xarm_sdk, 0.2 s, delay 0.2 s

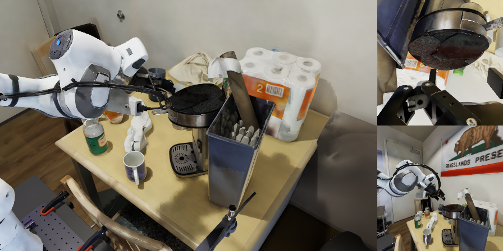R 528 -121 415, 72 -10 -69, -10 96 -25, 69. Camera 11 -627 936, 58 46 -68, 62 -78 0
arm.set_servo_cartesian([527.7, -120.8, 415.0, -160.2, 43.2, -160.4])
arm.set_gripper_position(654)

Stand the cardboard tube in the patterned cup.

arm.set_servo_cartesian([560.7, -197.5, 440.7, -153.7, 43.6, -144.7])
arm.set_gripper_position(658)
